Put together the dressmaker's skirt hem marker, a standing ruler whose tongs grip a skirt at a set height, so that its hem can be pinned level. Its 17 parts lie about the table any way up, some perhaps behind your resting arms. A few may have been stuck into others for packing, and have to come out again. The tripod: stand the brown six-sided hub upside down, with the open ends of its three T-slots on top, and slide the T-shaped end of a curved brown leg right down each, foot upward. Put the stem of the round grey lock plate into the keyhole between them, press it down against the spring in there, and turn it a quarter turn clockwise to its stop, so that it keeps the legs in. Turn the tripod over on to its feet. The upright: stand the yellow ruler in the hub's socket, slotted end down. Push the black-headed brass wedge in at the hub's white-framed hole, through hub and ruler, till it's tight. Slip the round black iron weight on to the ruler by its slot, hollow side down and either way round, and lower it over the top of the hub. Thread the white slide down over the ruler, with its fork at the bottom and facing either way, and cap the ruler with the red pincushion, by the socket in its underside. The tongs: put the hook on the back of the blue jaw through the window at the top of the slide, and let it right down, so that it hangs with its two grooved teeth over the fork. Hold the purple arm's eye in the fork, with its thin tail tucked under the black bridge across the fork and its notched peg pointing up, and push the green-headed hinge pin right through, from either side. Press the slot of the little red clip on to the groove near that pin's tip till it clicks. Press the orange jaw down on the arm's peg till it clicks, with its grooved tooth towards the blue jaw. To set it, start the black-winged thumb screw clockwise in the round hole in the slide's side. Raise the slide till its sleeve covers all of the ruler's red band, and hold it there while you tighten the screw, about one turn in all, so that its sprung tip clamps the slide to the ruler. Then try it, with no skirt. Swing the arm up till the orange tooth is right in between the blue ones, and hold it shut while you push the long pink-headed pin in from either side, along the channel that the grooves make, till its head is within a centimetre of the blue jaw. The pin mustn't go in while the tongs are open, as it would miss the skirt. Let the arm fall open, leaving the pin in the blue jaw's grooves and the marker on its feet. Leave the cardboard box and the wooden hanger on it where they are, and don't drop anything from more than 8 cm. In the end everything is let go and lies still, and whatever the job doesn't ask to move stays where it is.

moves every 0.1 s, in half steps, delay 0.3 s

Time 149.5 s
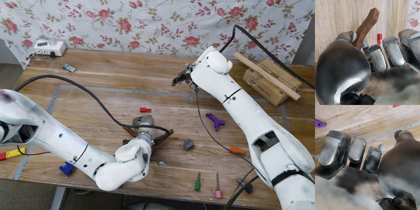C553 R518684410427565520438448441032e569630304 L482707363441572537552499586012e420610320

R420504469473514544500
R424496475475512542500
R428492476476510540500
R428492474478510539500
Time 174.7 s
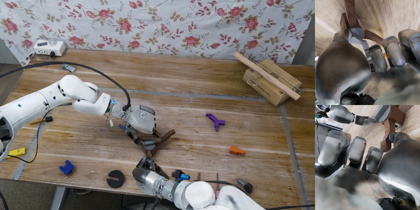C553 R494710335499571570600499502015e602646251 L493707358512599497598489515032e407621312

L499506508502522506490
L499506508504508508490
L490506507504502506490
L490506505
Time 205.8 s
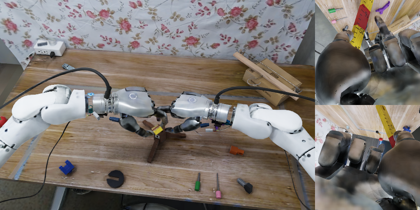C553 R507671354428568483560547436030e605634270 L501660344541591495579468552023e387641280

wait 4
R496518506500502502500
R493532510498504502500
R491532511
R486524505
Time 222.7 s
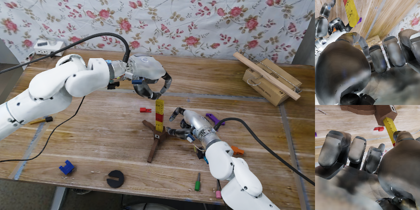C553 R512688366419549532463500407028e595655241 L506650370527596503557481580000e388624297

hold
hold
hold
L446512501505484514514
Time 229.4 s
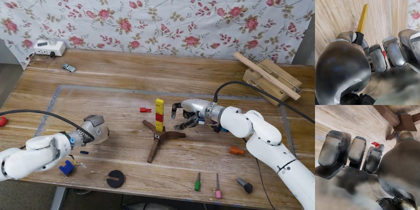C553 R518699375430570490515500401033e598644267 L446710366471575560586493550013e369618270

L604496457504558498491
L598494462504556498491
L598494464504554496491
L586496470502548498491
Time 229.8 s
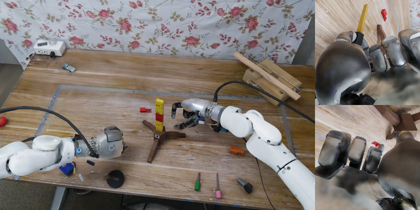C553 R518699375430570490515500401033e598644267 L464710356496573568599492514013e371620272

L582496471502542498491
L579492475504540496491e538532538
L576494473502540496491
L547494487502522498491
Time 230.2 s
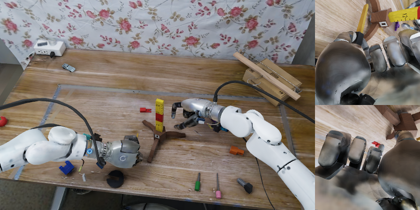C553 R518699375430570490515501401033e598644267 L481710348522572566597492477013e376625280

L522494501502506498491
L504500500
hold
hold
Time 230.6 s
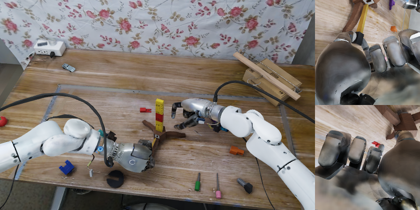C553 R518698375430570490515501401033e598644267 L492709344536571561590491458013e382630285

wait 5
R498526494
R493552486
R493566478
R493560478
R495544484496500500500
R489534489
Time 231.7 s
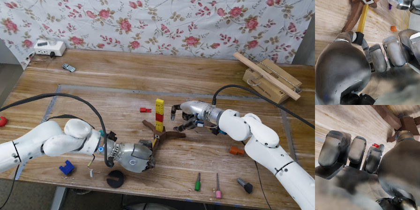C553 R517705374430571491515501401033e597646266 L492709344536571561590490458013e382630286

R488528493
R488524493
R494516492
R492512495500498500494
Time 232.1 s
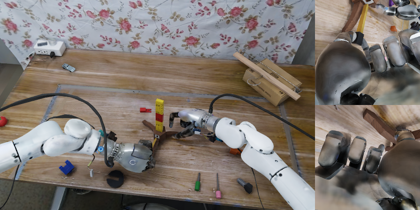C553 R516712372430571490515500401033e595647266 L492709344536571561590490458013e382630286

R490512497500498500494
R488512497
R490510499
R492506499500502500493
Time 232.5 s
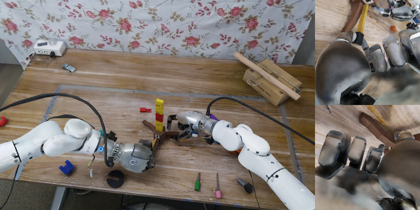C553 R514715371430571489515500401031e594649266 L492709344536571561590490458013e382630286

R492504499500502500493
R494502498500500500478
R498504498498500500480
R500504498498500500493
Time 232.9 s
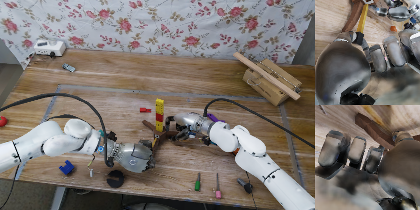C553 R512716371430571490515500401022e593649266 L492709344536571561590490458013e382630286

R500504498500500500493
R500504498500500500493
R502504498
R502504498
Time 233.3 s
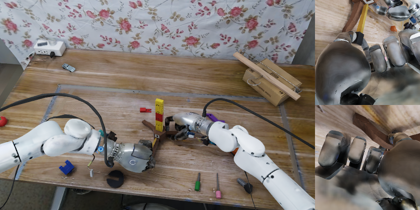C553 R511716371430571490515500401011e592650266 L492709344536571561590490458013e382630286

R502504498
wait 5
L502500506
L505502512502500498491
L507502512
L502502504
hold
hold
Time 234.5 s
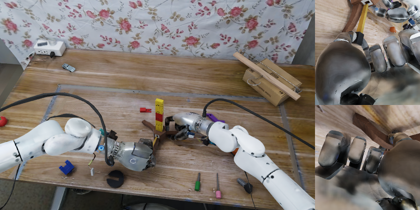C553 R511716371430570490515500401011e592650266 L493709346537570562590490458013e383630286

hold
L504502504500496498491
L506502508500494498491
L507502510
L507498512
L505498510
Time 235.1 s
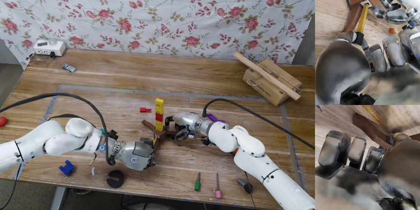C553 R511716371430570490515500401011e592650266 L494709347536569562591489459013e383631286

L502496506
L500498504
L500498502
hold
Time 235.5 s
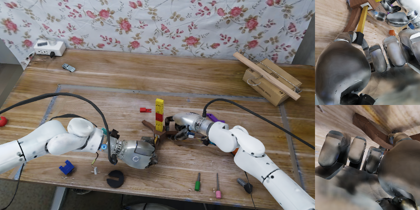C553 R511716371430570490515500401011e592650266 L494710348536570562591489460013e384632287

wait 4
L504500508
L507500518
L510498523
L510498523
L507498522
L507500522500498498491
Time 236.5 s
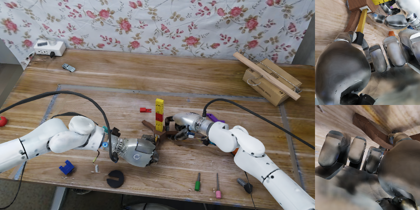C553 R511716371430570490515500401011e592650266 L495709350536570562591489460013e385632288

L509500521
L509500521
L505500516
L503500512
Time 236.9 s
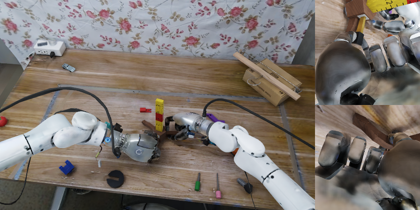C553 R511716371430570490515500401011e592650266 L497709354536569562591488460013e388633291

L505500512
L505500516
L505498516
L505496516
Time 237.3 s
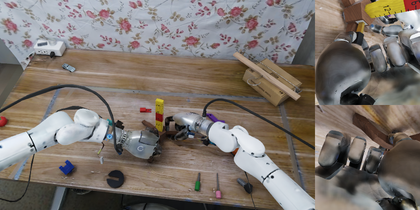C553 R511716371430570490515500401011e592650266 L498709357536569562591488461013e390633292

L505496514
L503496512
R496500496 L501496510
R496500496 L501496508
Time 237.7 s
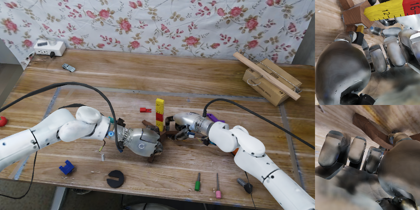C553 R512716372430571490514500401011e592650266 L499709359536570562591488460012e391633294

R496500496 L501496508
R496500496 L501496508
R496500496 L501496508
R496500496 L501496508
R496500496 L501496508
R496500496 L501496508
R496500496 L501496508
R496500496 L501496508
R496500496 L499498508
R496500496 L499498508
R496500496 L498496506
R496500496 L498496506
R498500498500500500525 L500498502502500500525
R500500500500500500525 L500500498500500500525
R504500498500500500514 L500502498498500500516
R509486509 L499506492
R521466513 L494490474
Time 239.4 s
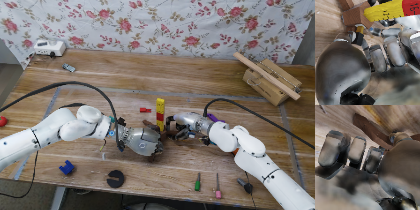C553 R512717371430571489514499401021e593650266 L499709360536569562591488460022e391633294

R531448518 L491474458
R538438524 L487466453
R537438522 L483470451
R521454519 L488486467
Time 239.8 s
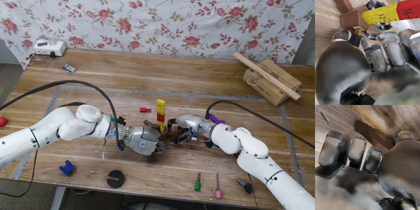C553 R516716370431571488514497401029e595648265 L499705357536569562591488461031e389632293

R505470518 L491502483
R495478514 L493510488
R495478514 L495510488
R495478514 L497508488
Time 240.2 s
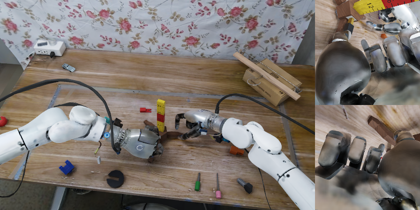C553 R522711371431571489514498401029e598646264 L498700353536569562591488460031e385629291

R495478514 L497508488
R495482510 L497506492
R496488506 L498504494
R498494504 L500502496
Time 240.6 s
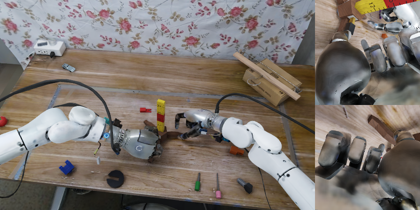C553 R522710371431571489514498401029e598645264 L498700352536569562591488460031e385629290

R498498502
R500498502
hold
hold
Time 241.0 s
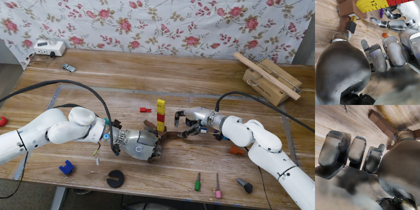C553 R521708372430571490514500401029e599645263 L497701352536570562591488460031e384629290

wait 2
R517492457498498500509 L489482509492490495500
R533482416498496498509 L475462518481480487500
R528492380498494496515 L462450532479476487500
R507502363496492496512 L458450535479474487500
R471516356494488496517 L456444539477472485500
R447524357494486496513 L450440539473468484500
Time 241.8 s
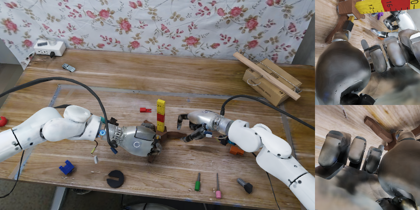C553 R525704363430571489516500401040e604642257 L496696352536574557593478469031e383628289

R419522367496486498516 L445432546471464482500
R406520378496486498512 L443430544469464482500
R385512397496488502515 L443430544469464482500
R372506412498490504510 L443430544469464482500
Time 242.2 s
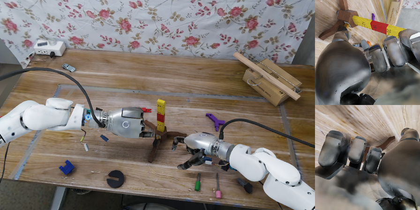C553 R518706338433572483523498403061e611636244 L489683358535580549593463495031e378623286

R365504450500492506507 L446438539473468484500
R360504479500494506500 L450444537475470486500
R383506515 L467470522486482493500
R404510536 L483492513498494500500e499506492
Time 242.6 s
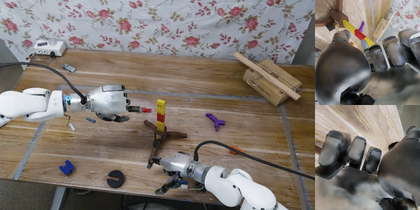C553 R494709319435572478531498405080e604644241 L478667366537586536582451531031e374617282

R427518549 L494500504e502514496
R435518550500500502500 L498498504
R462510530
R487502511 L498500504
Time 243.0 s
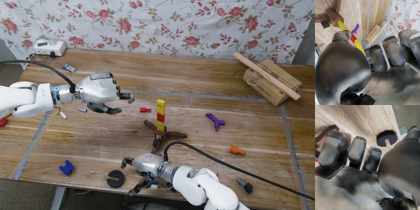C553 R476711324434571477532499405081e592656246 L474663368537587533578451540031e372615280

hold
R498502498
R498504496
R500502498
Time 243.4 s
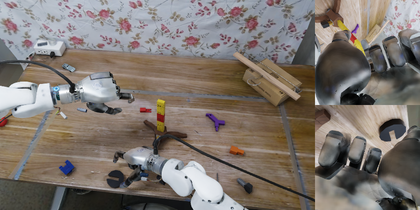C553 R469712329433571478532500405081e586660252 L474663368537587533578451540031e372616279

hold
hold
hold
hold
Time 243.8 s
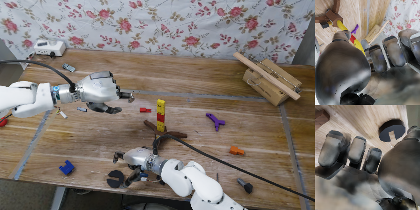C553 R469712329433571477532500405081e585660252 L474663369537587533578451540031e372616280

R498522498
R494544496
R490548493
R483540491
R479526491500500502493
R479518491500500502493
R486506495500500500491
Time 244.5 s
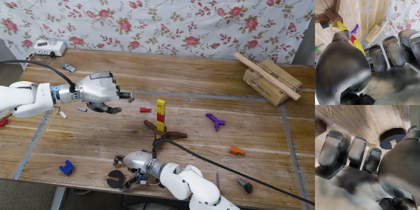C553 R468719329433571478532500405081e584661252 L474663369537587533578451540031e372616280

R492498497498500500494
R496498498500500500460
R498498500500500500460
R502502502500500500460
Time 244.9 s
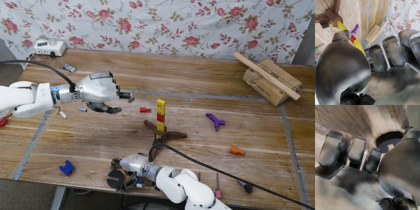C553 R465722327433571477532500405070e581662252 L474663369537587533578451540031e372616280

R502502502500500500460
R502502504500500498460
R502476504
R502450504
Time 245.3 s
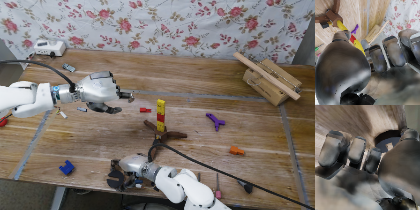C553 R465722327433570477532500405060e581662252 L474663369537587533578451540031e372616280

R498430504
R494424504
R496450504
R496476506
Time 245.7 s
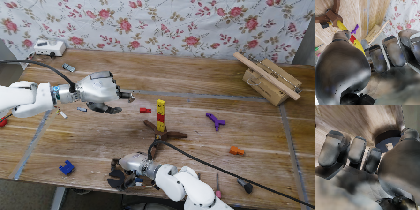C553 R465717327434571476532498405060e582662252 L474663369537587533578451540031e372616280

R500492504
R500494502
R498494502
R498492502
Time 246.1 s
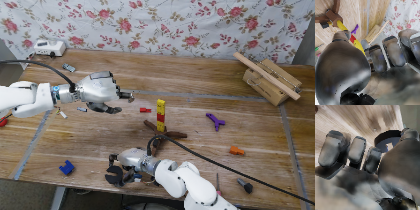C553 R465710327434571476532499405060e583661252 L474663369537587533578451540031e372616280

R498492502
R498496502
hold
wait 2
L546492463507504520500
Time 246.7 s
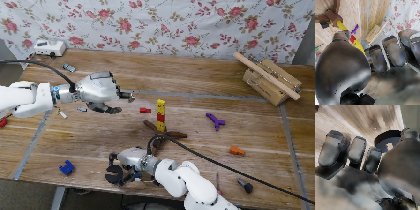C553 R465710327434571477532499405060e583661252 L474663369537587533578451540031e372616280

L590484428513508539500
L614464407515514541500
L607460417514512537500
L596466430514510529500
L588470434512510525500e556534565
L554480461507508514500e539524542
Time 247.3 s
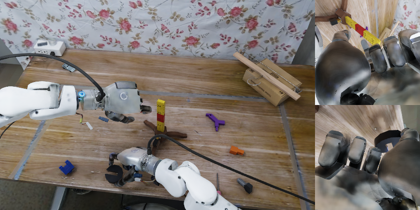C553 R465710327434571477532499405060e583661252 L490662355510591539591475534031e375617284

L531484482502506500500
L506496500
hold
hold
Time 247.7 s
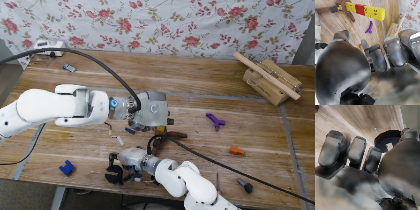C553 R465710327433571477532499405060e584661252 L501658347502590543594484529031e382621292

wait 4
R550468505
R601438510500502500490
R626432524504506496490
R616438525502504496490
R594446522500504496490
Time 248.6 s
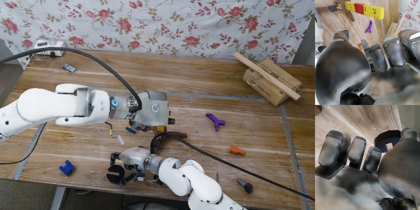C553 R470705327433570476533499406060e587658252 L501658347502590543594484529031e382621293

R586450531502504496490
R574454529502504498490
R570456534502504496490
R566456534500504496490
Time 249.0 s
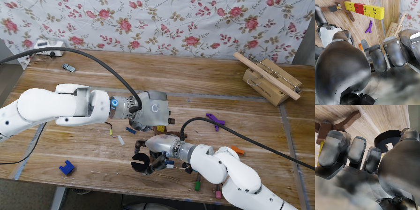C553 R490693332433571478530498405060e601647249 L501658347502590543594484529031e382621293

R564454536502506496490
R567452544502506496490
R567450544500506498490
R572438554502508498490
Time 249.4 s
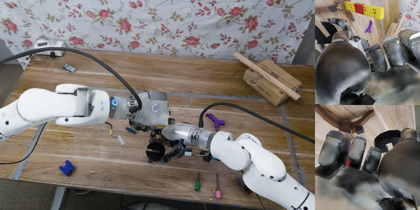C553 R503683338433571479528498404060e608639249 L501658347502590543594484529031e382621293

R576428561502508496490
R575410571504508498490
R573396582504510500490
R536392588504510500490
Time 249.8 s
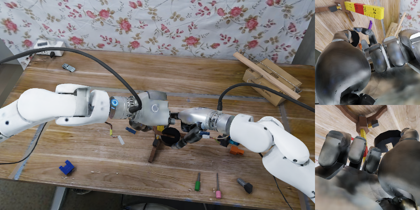C553 R515673346432571481524497403060e611633251 L501658347502590543594484529031e382621293

R498394590506510502490
R446440562506504504490
R422490537
R413522514
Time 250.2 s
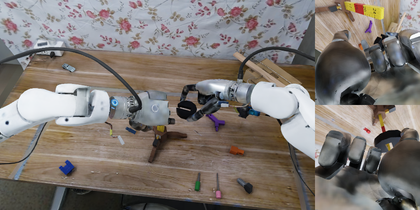C553 R524652363431571486517497402060e611629261 L501658347502590543594484529031e382621293

R416526509
R452514505
R482504499
hold
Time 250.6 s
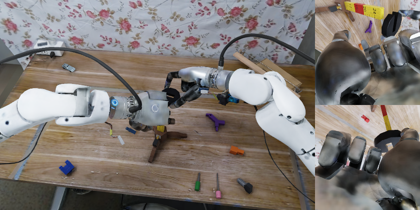C553 R511653368430571488516499401060e605633270 L501658347502590543594484529031e382621293

hold
hold
hold
hold
